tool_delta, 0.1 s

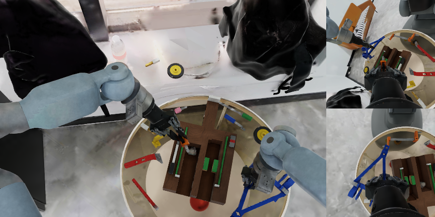R 274 1082 193, -7 99 -13, -92 -1 39, 12. L 63 990 328, 64 70 -31, -77 58 -27, 20. Camera 1232, 0 92 40, 100 0 0

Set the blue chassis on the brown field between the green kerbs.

R490510486489509511488 L500500500500500500480
